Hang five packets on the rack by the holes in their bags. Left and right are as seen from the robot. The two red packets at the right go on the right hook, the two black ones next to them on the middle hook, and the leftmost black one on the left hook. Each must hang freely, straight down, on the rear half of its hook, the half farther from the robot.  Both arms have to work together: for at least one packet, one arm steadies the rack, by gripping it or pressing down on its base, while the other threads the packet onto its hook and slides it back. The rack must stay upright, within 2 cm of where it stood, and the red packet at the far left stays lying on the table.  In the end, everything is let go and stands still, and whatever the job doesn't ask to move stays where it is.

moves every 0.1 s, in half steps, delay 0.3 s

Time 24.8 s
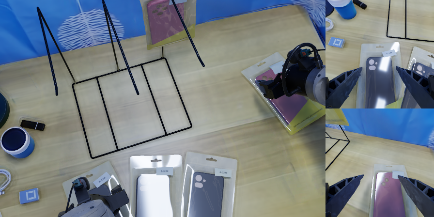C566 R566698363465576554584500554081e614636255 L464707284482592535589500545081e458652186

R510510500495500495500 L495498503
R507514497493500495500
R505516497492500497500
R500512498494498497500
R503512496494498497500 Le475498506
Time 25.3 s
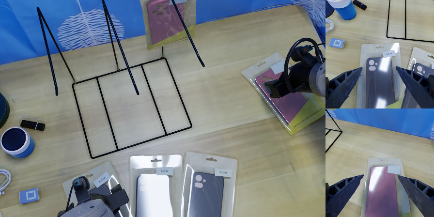C566 R570702363470583547584500554081e614635260 L464707285482592536589500545081e455652187

R502512498492500497500 Le473498506
R502514498492500497500e501488516
R498506498e504488511
R506500499
R504500499
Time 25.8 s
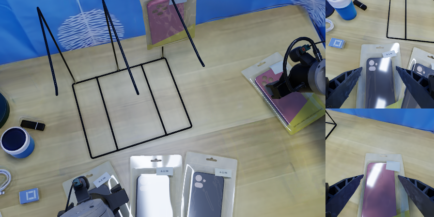C566 R571706363472586542584500555081e613634262 L464707285482592536589500545081e452652188

hold
hold
hold
hold
hold
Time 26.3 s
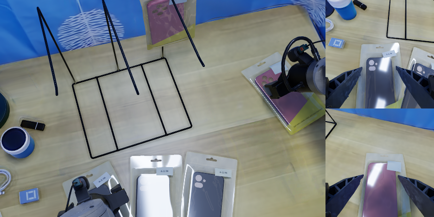C566 R571706363472587542584500555081e613633264 L464707285482592536589500545082e452651188

hold
R500506500 L500506500
R500510500500502500500 L500510500
R500512502 L500512500
R496510499 L500508500
R498512500500502500500 L500508500
R498514500 L498512500
R496516499 L498514500
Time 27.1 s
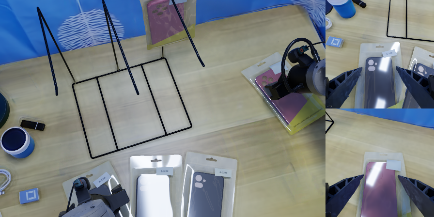C566 R572707363473587542584500554081e613634264 L464709285482592536589500545082e451651188

R496510499 L498508500
R496510499e503492505 L500508500
R498512500e503492507 L500510500
R506508501 L500510500
R502504502 L500508500
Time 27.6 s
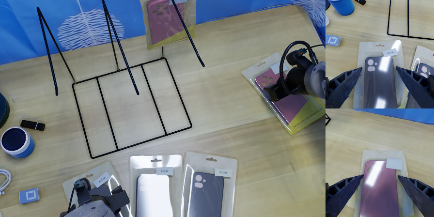C566 R572710363473587542585500553081e612634264 L464711285482592536589500545082e450651188

R500506502 L500508500
R500504502 L498504500
R500500500 L500500500
hold
hold
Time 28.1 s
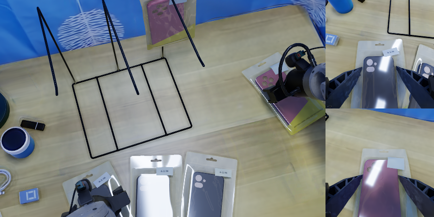C566 R572712363474587542585500553081e612634265 L464713285482592536589500545082e450651188

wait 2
R500500500500500500460 L500500500500500500460
R500500500500500500460 L500500500500500500460
R500500500500500500460 L500500500500500500460
R500500500500500500460 L500500500500500500460
R500500500500500500460 L500500500500500500460
R498478500502502500490 L500478500
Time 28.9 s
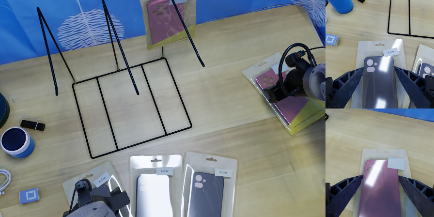C566 R572712363474587542585500553078e612634265 L464713285482592536589500545072e450651188

R498456500504502503490 L500456502502500500490
R479440493515506508490 L494434511517502507490
R462434484524514512490 L490426515526506512490
R441444466526512514490 L492436513528508513490
R434452457526512516490 L492444515530508513490
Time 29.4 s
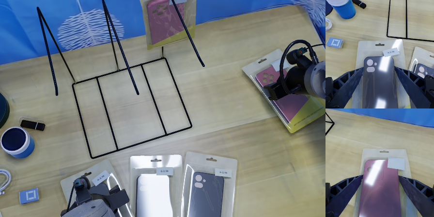C566 R571706363473585545585500552078e614633262 L464707286480590538589500545072e450651187

R429458452526512516490 L492452513530508515490
R429460448526512514490e494522434 L492454513530508515490
R435464451524508514490e493518442 L496460510526508512490
R441468452522506514490 L496464510525506510490
R457476463517506509490 L499474508519504507490e487484490
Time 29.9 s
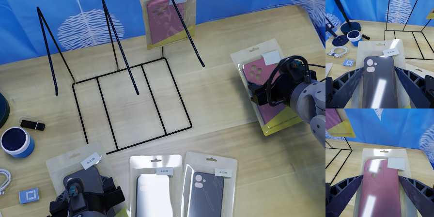C566 R557690357471566569592498540078e615638246 L460691291472573563591500541072e440644182

R457476463517506509490 L499476508519504509490e491486491
R452470460521508509490 L498470510523504510490
R456478461517504511490 L501478506517504507490
R456478461517504511490 L501476508517504507490
R458470459523506508490 L498468514523504510490
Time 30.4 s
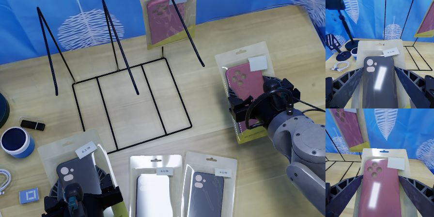C566 R545681347471547583594498533078e613641234 L459681295469554579593499537072e434639180

R458478461517504509490 L498476510519504509490
R458476457519504509490 L502474511521504509490
R451460450529504511490 L501462516529504511490
R447460441528502513490 L503458521533504511490
R450462443528502513490 L502456523533502511490
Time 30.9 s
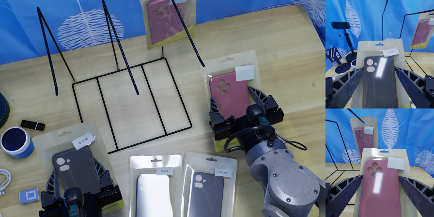C566 R534673338472528592596499529078e609644225 L459673298468535588594500534072e431637180

R455462450529502511490e465516466 L502454525531502511490
R459462455529502511490e464516470 L502450529533502511490
R470464475525500510490 L499452534527500508490e518524515
R477470492519498507490 L496456538521500507490e520524515
R490480500512500504490 L494472523514500504490
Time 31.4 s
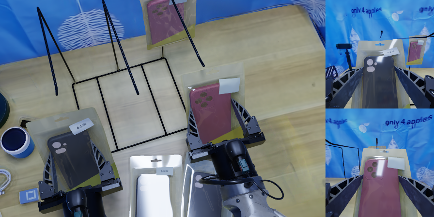C566 R522660325473496596596499527078e602647218 L459661304468504595595500532072e432639183

R496494501 L497492508
hold
hold
hold
R497496508 L499496506
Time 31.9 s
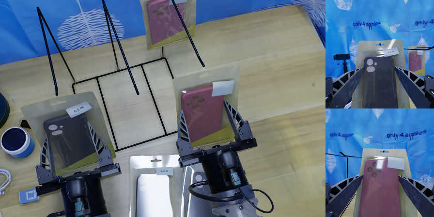C566 R519655323473484595596500527078e599649217 L459655309468491595595500532072e434643185

R496494515 L500496512
R495496517 L497498516
R495498517 L496500515
R498498512 L494500509
R500498510 L494500509
R498500512 L496502512
R498500510 L497500508
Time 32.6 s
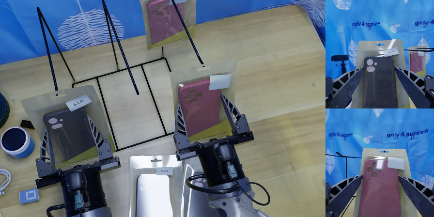C566 R517654326473484595596500528078e597651219 L458654312469491595595500531072e434644187

R498502510 L497502506
R498506510 L497506508
R498506512 L496506512
R501502508 L499504508
R501498504
